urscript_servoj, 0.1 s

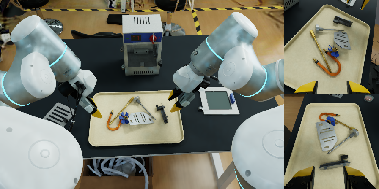R joints -113 62 -36 121 -37 65 6, 623 -114 97, -7 55 -84, 100 4 -5, 49. L joints 121 64 36 126 36 68 -27, 595 173 102, -2 -44 -90, -88 -41 23, 48. Camera 76 26 857, 62 -3 -79, -4 -100 1
servoj([-1.9680, 1.0839, -0.6291, 2.1187, -0.6534, 1.1350, 0.1094]) # right
rq_move(165) # right
servoj([2.1103, 1.1179, 0.6222, 2.1959, 0.6259, 1.1845, -0.4686]) # left
rq_move(167) # left

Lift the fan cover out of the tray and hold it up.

rq_move(200) # right
rq_move(200) # left
